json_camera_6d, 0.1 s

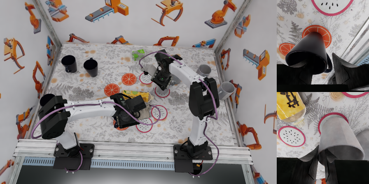R 141 -24 1008, -21 40 89, 46 -77 45, 10. L -78 159 910, 12 38 92, 23 89 -39, 42. Camera 953, 3 -49 -87
{"right": {"position": [0.141, -0.024, 1.008], "rotation": [-0.865, -0.501, 0.026, 0.458, -0.767, 0.449], "gripper": 0.010}, "left": {"position": [-0.078, 0.159, 0.910], "rotation": [0.966, -0.259, -0.022, 0.230, 0.890, -0.395], "gripper": 0.042}}

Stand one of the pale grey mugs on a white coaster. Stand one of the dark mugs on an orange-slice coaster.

{"right": {"position": [0.144, -0.003, 1.034], "rotation": [-0.873, -0.477, 0.098, 0.458, -0.737, 0.497], "gripper": 0.000}, "left": {"position": [-0.081, 0.150, 0.888], "rotation": [0.956, -0.281, -0.084, 0.228, 0.892, -0.390], "gripper": 0.042}}
